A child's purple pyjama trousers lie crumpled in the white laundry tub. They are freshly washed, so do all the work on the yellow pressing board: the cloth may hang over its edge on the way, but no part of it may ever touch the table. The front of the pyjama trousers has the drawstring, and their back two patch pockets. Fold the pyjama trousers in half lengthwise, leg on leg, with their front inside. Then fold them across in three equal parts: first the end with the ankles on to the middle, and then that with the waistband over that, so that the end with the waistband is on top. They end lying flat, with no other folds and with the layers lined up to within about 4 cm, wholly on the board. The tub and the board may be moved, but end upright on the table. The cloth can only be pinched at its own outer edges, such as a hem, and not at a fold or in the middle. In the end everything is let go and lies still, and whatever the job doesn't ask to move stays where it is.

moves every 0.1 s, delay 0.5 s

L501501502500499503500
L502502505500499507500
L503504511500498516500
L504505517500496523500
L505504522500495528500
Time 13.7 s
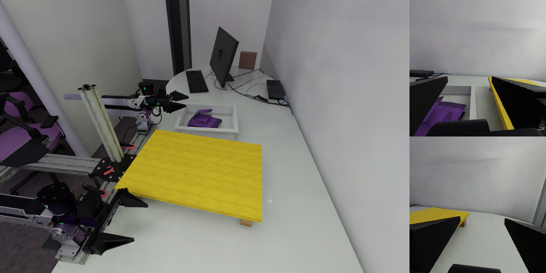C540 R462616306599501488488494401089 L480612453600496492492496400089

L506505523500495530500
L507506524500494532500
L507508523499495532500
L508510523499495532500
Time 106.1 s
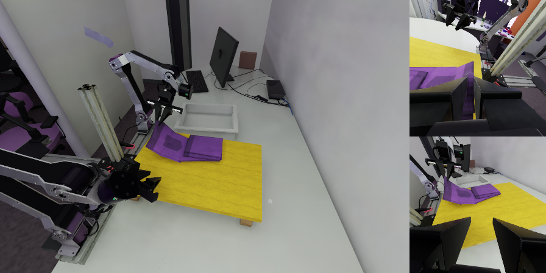C540 R463618343544554572586500448044 L451616410472555421404478518012

L530483493502500506490
L539482492502499507490
L543482492501498507490
L545485491501496506490
L547488490501494506490
L547492490501493507490
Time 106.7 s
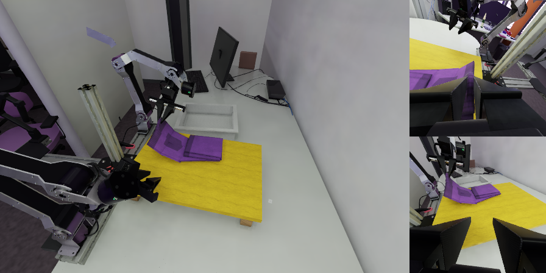C540 R463618343544554572586500448044 L457611408470555422405474518012

L547496491501492509490
L547503491501491512490
L547508491501490513490
L546515492500490515490
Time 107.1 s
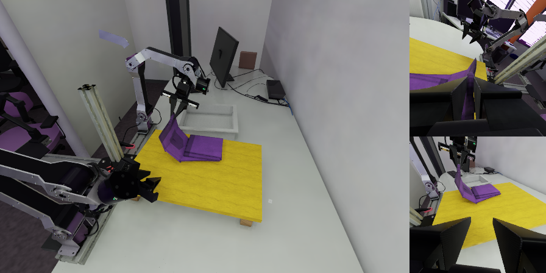C540 R463618343544554572586500448044 L472604405469553421407466513012

L544518492499490516490
L541524493498490517490
L539527493496491517490
L535530494497492515490
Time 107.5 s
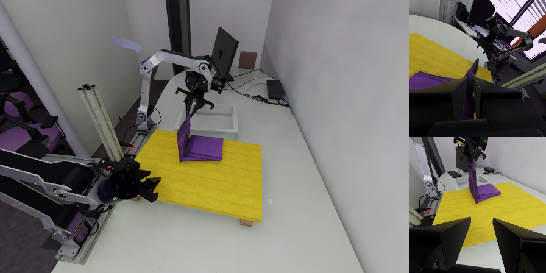C540 R463618343544554572586500448044 L490603402471550418412452501012

L533533495498493513490
L524525496498496508490
L516519497499498505490
L508510499
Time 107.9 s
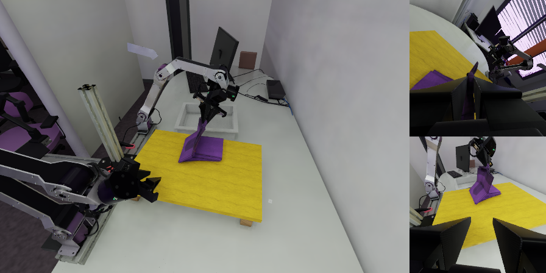C540 R463618343544554572586500448044 L505610399473540413426433493012

L504504500
L502501500
hold
hold
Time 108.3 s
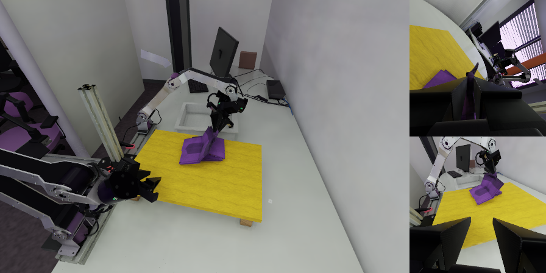C540 R463618343544554572586500448044 L514619397473534410437423490012

hold
hold
hold
L500500500500500500534
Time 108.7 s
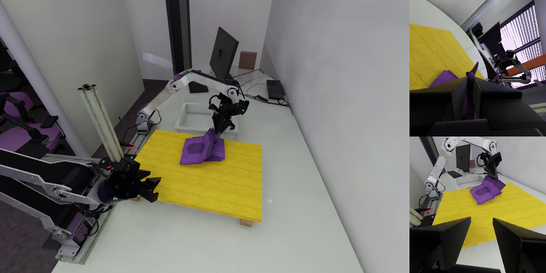C540 R463618343544554572586500448044 L515620397473534410437423490012

L500500500500500500534
L500501500500500500526
L500501500500500500507
hold
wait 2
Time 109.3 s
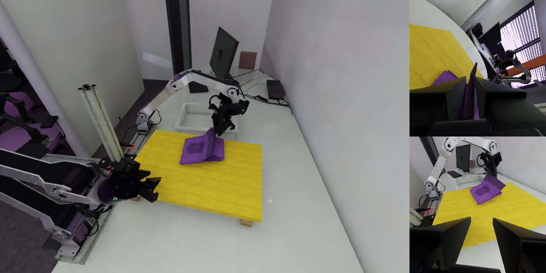C540 R463618343544554572586500448044 L515620397473534410437423490038

hold
hold
L503498503501500498500
L506496505502500495500
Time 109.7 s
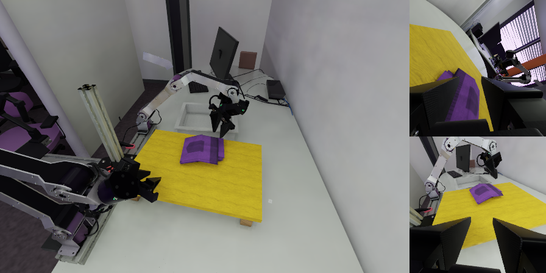C540 R463618343544554572586500448044 L515620397473534410437423490045

L510490513503500489500
L512485518504501485500
L508481526505501482500
L503478530506501480500
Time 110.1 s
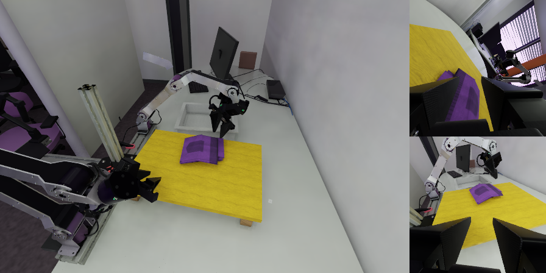C540 R463618343544554572586500448044 L515620397474534410436424490045

L497477533506500480500
L494477534506500480500
L492478535506501480500
L492478535506501480500
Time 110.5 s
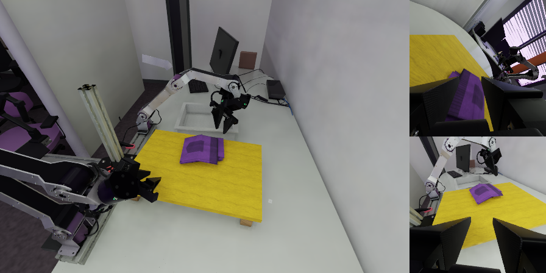C540 R463618343544554572586500448044 L519617404479543412424436486045

L493480533506500482500
L493481530506500482500
L495486521504501487500
L496489514503500491500
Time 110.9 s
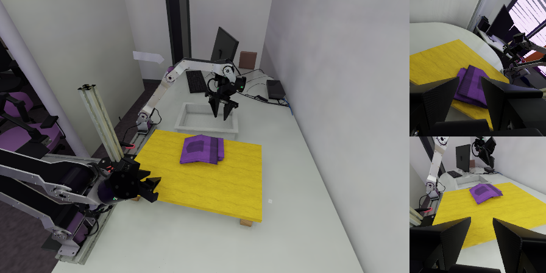C540 R463618343544554572586500448044 L518609417492555417410460483045

L498495507502500496500
L498499502
hold
hold
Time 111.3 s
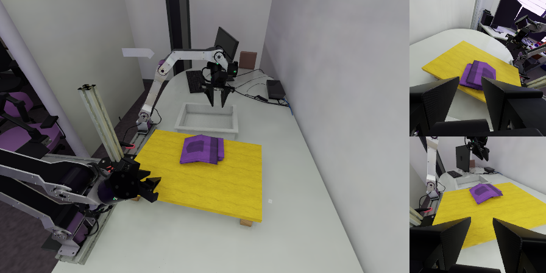C540 R463618343544554572586500448044 L515602429505561421403483481045

hold
hold
hold
hold
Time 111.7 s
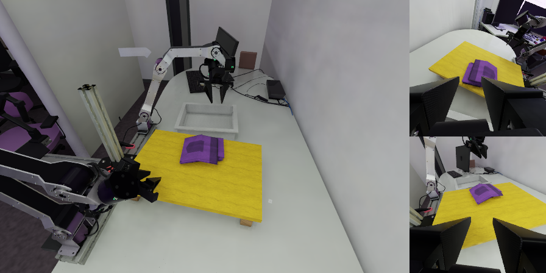C540 R463618343544554572586500448044 L515601430506562422403485481045

hold
hold
hold
hold
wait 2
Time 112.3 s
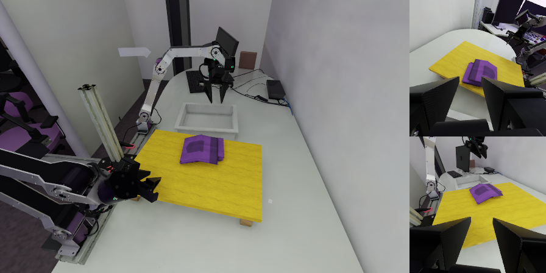C540 R463618343544554572586500448044 L515601430506562422403486481045

done
